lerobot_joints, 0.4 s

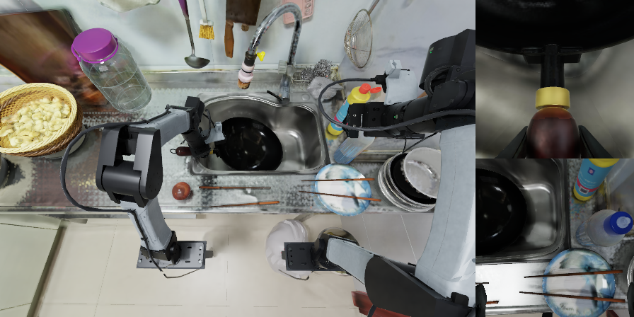R joints -13 77 99 -84 -6 -10, 275 -277 310, 48 0 -88, -2 -100 -1, 98. L joints -9 114 73 -45 5 57, 361 159 2, 5 -10 -99, -91 -41 0, 32. Camera 4 8 709, 42 2 -91, 1 -100 -2
{"right_j1.pos": -13.5, "right_j2.pos": 77.2, "right_j3.pos": 99.3, "right_j4.pos": -84.2, "right_j5.pos": -6.0, "right_j6.pos": -10.4, "right_grip.pos": 100, "left_j1.pos": -9.0, "left_j2.pos": 114.1, "left_j3.pos": 73.3, "left_j4.pos": -45.4, "left_j5.pos": 5.2, "left_j6.pos": 56.9, "left_grip.pos": 33}

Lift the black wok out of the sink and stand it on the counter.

{"right_j1.pos": -13.5, "right_j2.pos": 77.2, "right_j3.pos": 99.3, "right_j4.pos": -84.2, "right_j5.pos": -6.0, "right_j6.pos": -10.4, "right_grip.pos": 100, "left_j1.pos": -0.9, "left_j2.pos": 106.0, "left_j3.pos": 67.5, "left_j4.pos": -42.6, "left_j5.pos": 18.8, "left_j6.pos": 63.0, "left_grip.pos": 0}
